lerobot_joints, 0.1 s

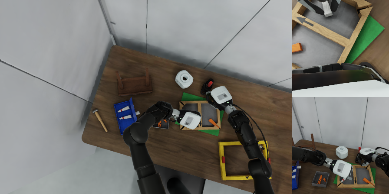R joints -55 -6 39 38 -51 -2 31, 548 57 28, -28 30 -91, 72 69 0, 0, tips -50 144 165, -48 161 162, -38 120 98, -57 127 97, -78 130 93. L joints -67 44 -108 25 67 -10 54, 439 127 25, 24 -12 -96, -45 -89 0, 15, tips 59 135 170, 56 171 163, 42 123 105, 60 125 99, 80 126 100. Camera 303 350 1218, 14 4 -99, 27 -96 0
{"right_j1.pos": -54.8, "right_j2.pos": -5.9, "right_j3.pos": 39.5, "right_j4.pos": 38.3, "right_j5.pos": -51.3, "right_j6.pos": -2.1, "right_j7.pos": 30.9, "right_grip.pos": 0, "right_thumb_x.pos": -50.5, "right_thumb_y.pos": 144.5, "right_thumb_z.pos": 164.7, "right_index_x.pos": -48.2, "right_index_y.pos": 161.3, "right_index_z.pos": 162.4, "right_middle_x.pos": -38.5, "right_middle_y.pos": 120.1, "right_middle_z.pos": 98.3, "right_ring_x.pos": -56.6, "right_ring_y.pos": 127.2, "right_ring_z.pos": 96.9, "right_little_x.pos": -78.3, "right_little_y.pos": 130.3, "right_little_z.pos": 93.5, "left_j1.pos": -66.9, "left_j2.pos": 43.6, "left_j3.pos": -108.0, "left_j4.pos": 25.2, "left_j5.pos": 66.6, "left_j6.pos": -10.2, "left_j7.pos": 54.4, "left_grip.pos": 16, "left_thumb_x.pos": 59.3, "left_thumb_y.pos": 134.7, "left_thumb_z.pos": 169.7, "left_index_x.pos": 55.8, "left_index_y.pos": 170.7, "left_index_z.pos": 162.6, "left_middle_x.pos": 42.3, "left_middle_y.pos": 122.6, "left_middle_z.pos": 105.4, "left_ring_x.pos": 60.5, "left_ring_y.pos": 124.8, "left_ring_z.pos": 99.1, "left_little_x.pos": 80.0, "left_little_y.pos": 126.3, "left_little_z.pos": 100.1}

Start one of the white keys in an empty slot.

{"right_j1.pos": -54.5, "right_j2.pos": -6.0, "right_j3.pos": 39.7, "right_j4.pos": 39.1, "right_j5.pos": -51.1, "right_j6.pos": -2.4, "right_j7.pos": 31.4, "right_grip.pos": 0, "right_thumb_x.pos": -50.5, "right_thumb_y.pos": 144.4, "right_thumb_z.pos": 164.8, "right_index_x.pos": -48.0, "right_index_y.pos": 160.5, "right_index_z.pos": 162.0, "right_middle_x.pos": -38.5, "right_middle_y.pos": 120.1, "right_middle_z.pos": 98.3, "right_ring_x.pos": -56.6, "right_ring_y.pos": 127.2, "right_ring_z.pos": 96.9, "right_little_x.pos": -78.3, "right_little_y.pos": 130.2, "right_little_z.pos": 93.5, "left_j1.pos": -67.2, "left_j2.pos": 43.6, "left_j3.pos": -107.9, "left_j4.pos": 25.0, "left_j5.pos": 66.7, "left_j6.pos": -10.4, "left_j7.pos": 54.8, "left_grip.pos": 0, "left_thumb_x.pos": 59.4, "left_thumb_y.pos": 134.3, "left_thumb_z.pos": 169.8, "left_index_x.pos": 55.8, "left_index_y.pos": 170.8, "left_index_z.pos": 162.6, "left_middle_x.pos": 42.3, "left_middle_y.pos": 122.6, "left_middle_z.pos": 105.3, "left_ring_x.pos": 60.5, "left_ring_y.pos": 124.8, "left_ring_z.pos": 99.1, "left_little_x.pos": 80.0, "left_little_y.pos": 126.3, "left_little_z.pos": 100.1}
